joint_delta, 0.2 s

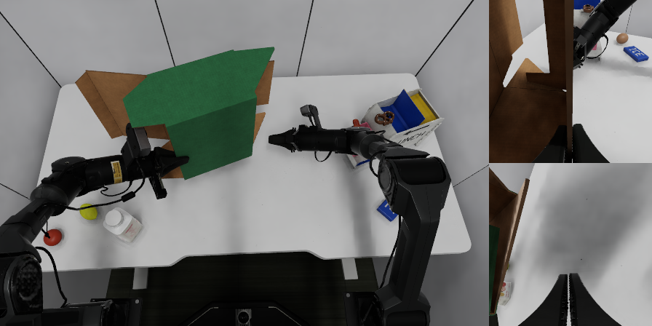R joints 2 132 -75 89 61 -77, 442 -90 88, 24 89 -39, 38 -45 -81, 0. L joints 2 88 -45 96 -62 -55, 320 130 226, 34 -86 -37, -93 -38 2, 2. Camera 1 -1 880, 42 -1 -91, -1 -100 0

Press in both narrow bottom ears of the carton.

R500500501500501500500 L503493497500510497498
